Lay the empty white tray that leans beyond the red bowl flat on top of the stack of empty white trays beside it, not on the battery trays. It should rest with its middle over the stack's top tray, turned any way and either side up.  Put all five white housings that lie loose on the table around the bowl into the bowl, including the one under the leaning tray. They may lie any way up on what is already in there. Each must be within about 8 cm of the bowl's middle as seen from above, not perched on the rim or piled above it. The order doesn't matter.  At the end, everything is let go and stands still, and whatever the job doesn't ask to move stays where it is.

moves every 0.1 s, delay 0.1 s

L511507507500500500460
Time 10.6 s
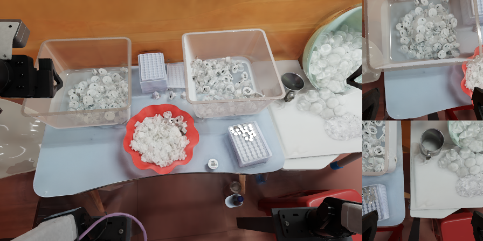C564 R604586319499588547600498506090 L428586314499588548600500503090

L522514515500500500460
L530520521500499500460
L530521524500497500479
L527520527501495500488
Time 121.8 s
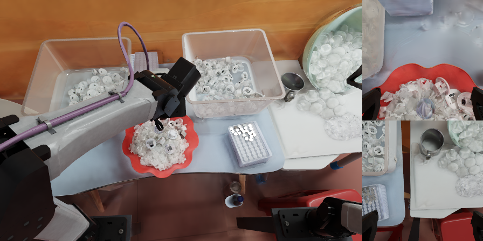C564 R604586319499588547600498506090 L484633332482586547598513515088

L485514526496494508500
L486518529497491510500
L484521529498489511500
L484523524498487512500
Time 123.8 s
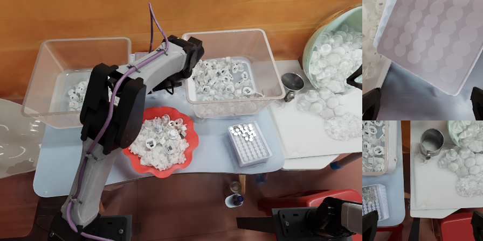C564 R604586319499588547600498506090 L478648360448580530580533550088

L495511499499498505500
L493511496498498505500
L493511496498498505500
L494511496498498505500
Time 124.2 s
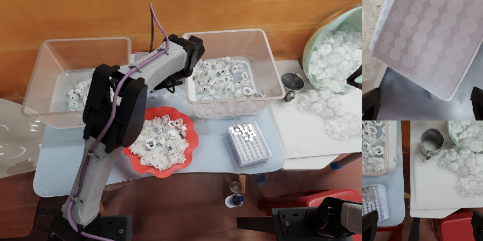C564 R604586319499588547600498506090 L478648360448580530580533551088

L494511497498498505500
L495509497499499504500
L496505498
L498500499
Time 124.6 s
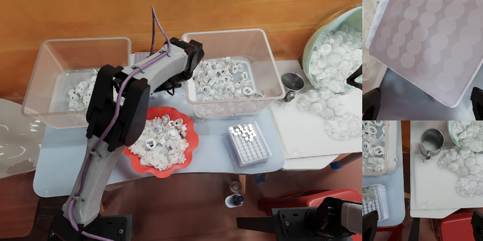C564 R604586319499588547600498506090 L477650360444578528578537551088

hold
hold
hold
hold
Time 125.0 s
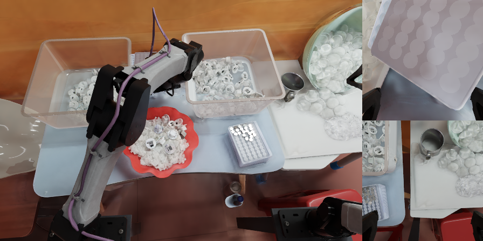C564 R604586319499588547600498506090 L476651359443578528577538551088

L501498501
L502497501
L501497501
L501496501
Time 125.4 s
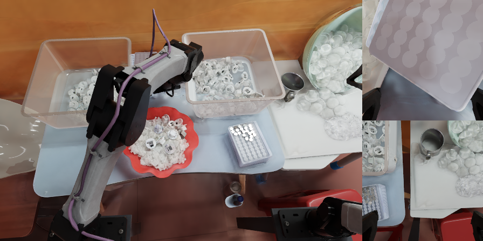C564 R604586319499588547600498506090 L476652359443578528577538551088

L501496501
L501496501
L501496500
L499497503
L497497505
L497497505
L495498506
L494499507
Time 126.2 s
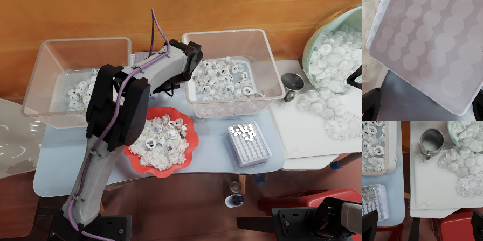C564 R604586319499588547600498506090 L475652360443578528577538552088

L493498506
L493498505
L493498503
L495498502
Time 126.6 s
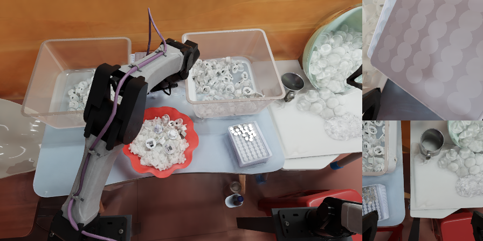C564 R604586319499588547600498506090 L473652361444578528577537552088

L495497501
L496497501
L496497501
L496497501
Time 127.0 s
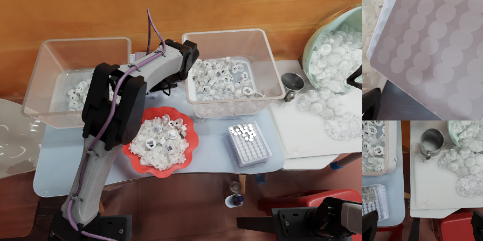C564 R604586319499588547600498506090 L473652361444578529578537551088

L496497501
L496497501
L496497501
L496497501
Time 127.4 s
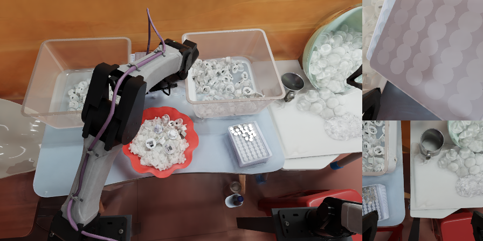C564 R604586319499588547600498506090 L473652361445578529578537550088

L497498501
L497498500
L497498500
L497498500
L497498500
L498498500
L498499500
L498499500
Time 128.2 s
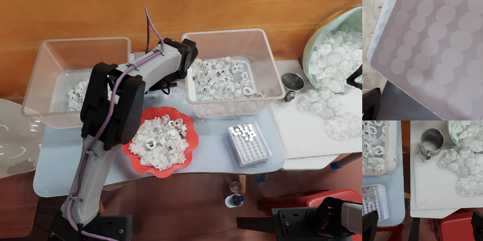C564 R604586319499588547600498506090 L473652361445578529578536551088

L498499500
L498499500
L498499500
hold
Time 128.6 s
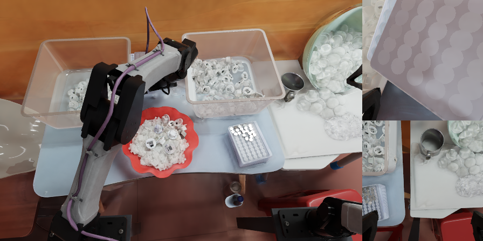C564 R604586319499588547600498506090 L473652361445578529578536551088

L498499500
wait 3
L500499497
L500499495
L500500493
L501500492
L503502492
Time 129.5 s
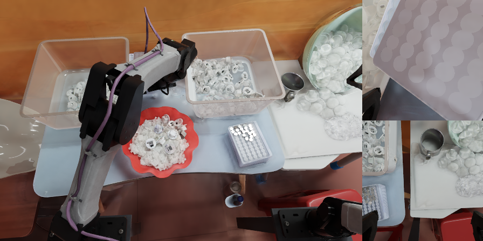C564 R604586319499588547600498506090 L472651360444578528577537552088

L505503492
L506504492
L507504491
L508505491
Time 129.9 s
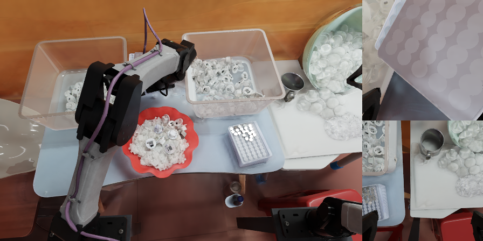C564 R604586319499588547600498506090 L471650358443577528577537552088

L508505491
L509506491
L509506492
L509506494
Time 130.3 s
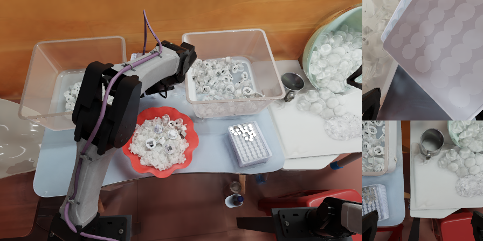C564 R604586319499588547600498506090 L470650356443577528576538552088

L510506496
L510506497
L510506497
L510506498
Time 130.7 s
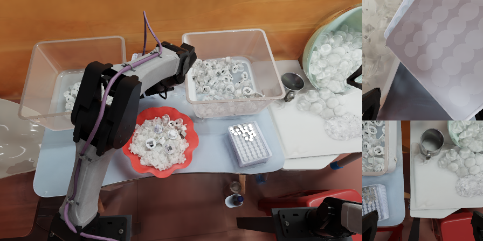C564 R604586319499588547600498506090 L470650356442577528576538552088

L510506498
L510506499499501497500
L508506499
L507505500
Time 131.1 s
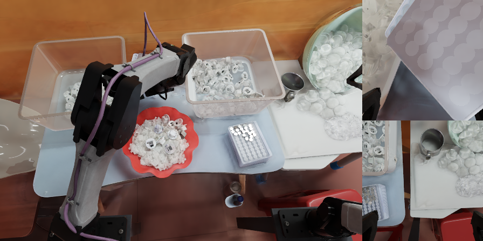C564 R604586319499588547600498506090 L470650355442576528576538553088

L507505500
L506505500
L505505500
L503504501
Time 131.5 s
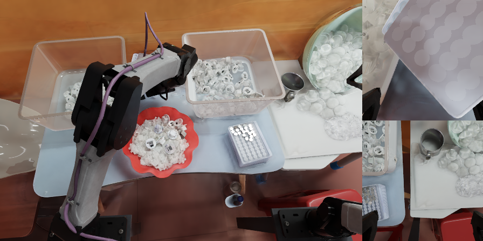C564 R604586319499588547600498506090 L471650355443577528577537552088

L502503501
L501502501
L500502501
L500502501
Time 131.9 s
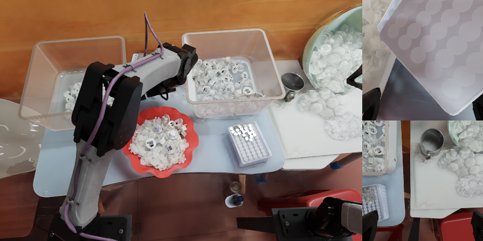C564 R604586319499588547600498506090 L472651355444578528577536552088

L500502501
L500502501
L499503500
L498504498
L498504498
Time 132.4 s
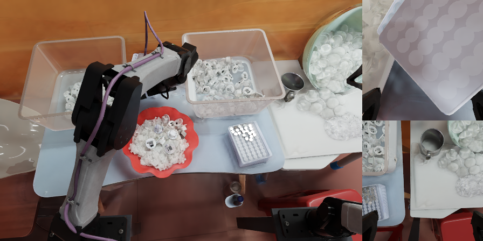C564 R604586319499588547600498506090 L472650356445578529577536552088

L498503498
L498503498
L498502499
L499501499
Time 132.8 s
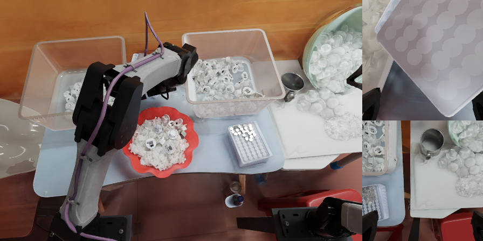C564 R604586319499588547600498506090 L472651356444578528577536552088

L499501499
L499499496501503501500
L500496494503505502500
L500492493505507502500
L503478499509509500500
L502474500510510500500
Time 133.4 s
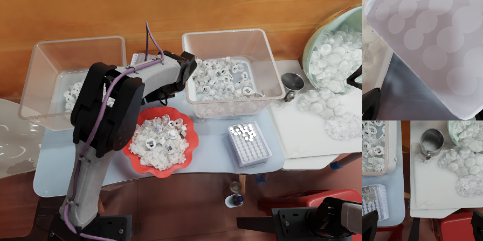C564 R604586319499588547600498506090 L471655351444578529579539548088

L502472503512510500500
L502472505513509499500
L502472505513509500500
L503475508512507499500
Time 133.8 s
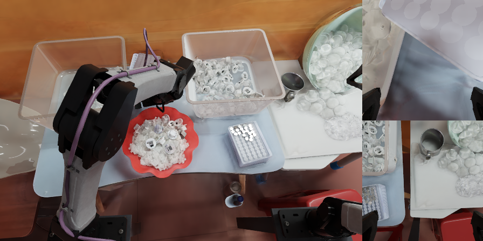C564 R604586319499588547600498506090 L470653348446576537582538542088

L504477509510505499500
L504479511509503499500
L504481509507502499500
L502481506506501499500
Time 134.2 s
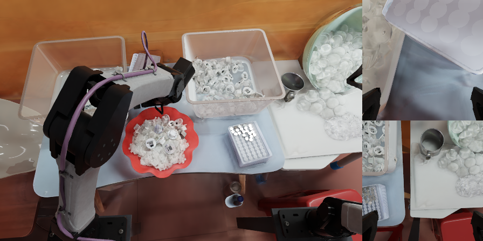C564 R604586319499588547600498506090 L471652349448575541584536540088

L502481505506501499500
L502483504505500500500
L501488503504500500500
L500496502
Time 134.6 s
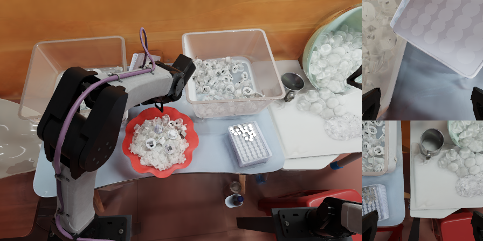C564 R604586319499588547600498506090 L471647350449573545585534541088

hold
hold
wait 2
L501498500501500499494
L502496500503499499494
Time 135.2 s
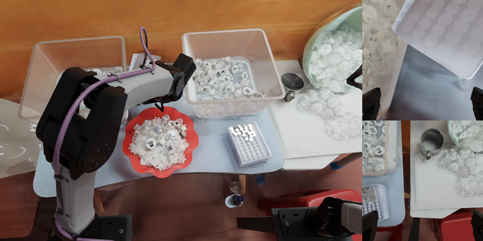C564 R604586319499588547600498506090 L471647351449573546584534541086

L503495502505499497488
L503494504508500497488
L502494505510500496488
L502494506511500495488
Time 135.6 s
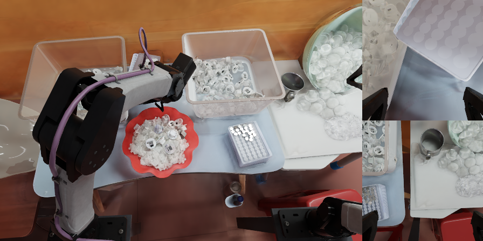C564 R604586319499588547600498506090 L471646351450571549585530543070

L502495507512500495488
L501496507512500495488
L500497507511500496488
L500498507510500496488
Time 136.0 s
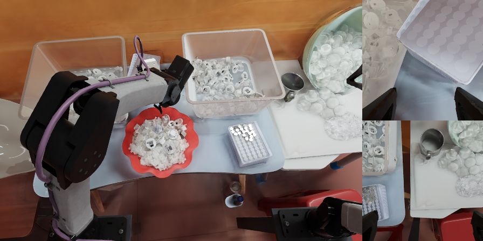C564 R604586319499588547600498506090 L471645352452568556586522546052

L499498506509500497488
L498498504508500497488
L497499501505500498488
L497500499503500499488
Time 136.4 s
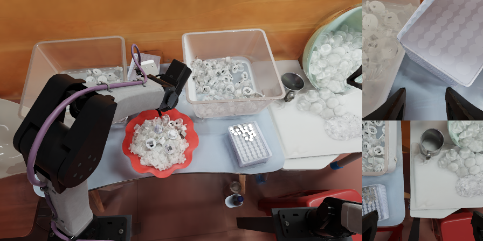C564 R604586319499588547600498506090 L470645352454565560587518547034

L497501499501500500488
L498501499501500500488
L498501500500500500488
L499501500501500500489
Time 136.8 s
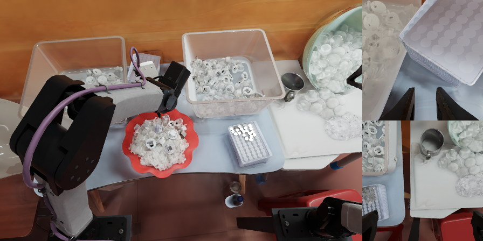C564 R604586319499588547600498506090 L470646351454565561586517547016

L499500500501500500491
L499500500500500500494
L499500500500500500495
hold
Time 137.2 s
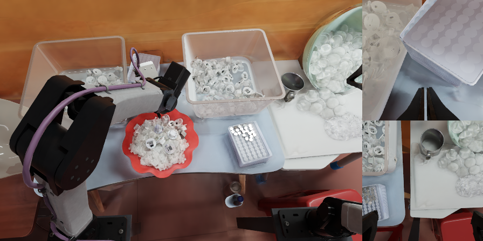C564 R604586319499588547600498506090 L470646351454564561586518547000

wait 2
L502498498497502498500
L504496495494504496504
L507489494493507491500
L510484493491510488500
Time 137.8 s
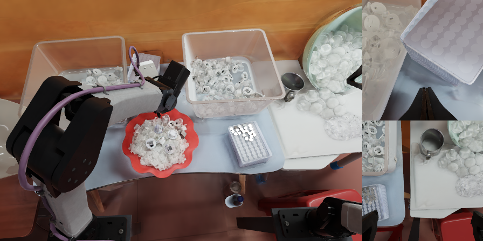C564 R604586319499588547600498506090 L470643351457566561588516545000

L511479494491512484500
L513478493490514482500
L512478494489515480500
L512476496488517478500
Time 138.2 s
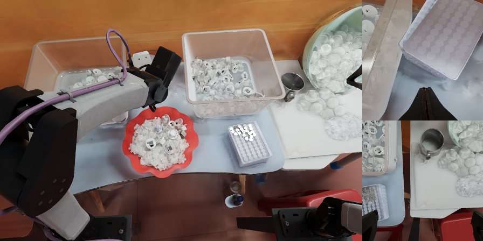C564 R604586319499588547600498506090 L471634350473574561593504536000

L512480498489516480500
L512482500492515482500
L513486500493515484500
L513487500493515485500
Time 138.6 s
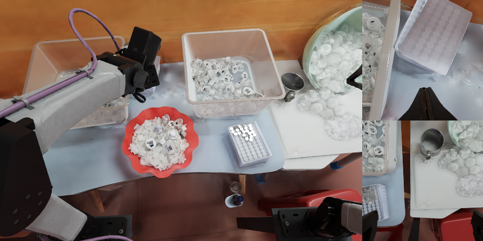C564 R604586319499588547600498506090 L471628350493581558596490526000

L505482503494517482500
L498476505494519479500
L488476506494520478500
L485478506494522477500
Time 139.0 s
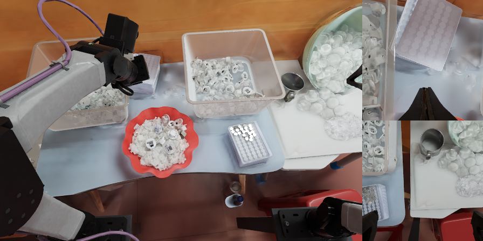C564 R604586319499588547600498506090 L465623352511584553596477517000

L483486506494521477500
L483496507493521477500
L483509512494517480500
L484517515495514483500
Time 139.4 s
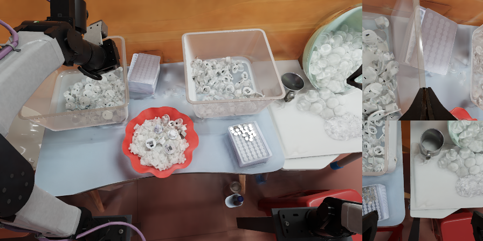C564 R604586319499588547600498506090 L452619357531582548592461508000

L495514510496511487500
L500515514500508491500
L501518517502505493500
L500527518502503494500
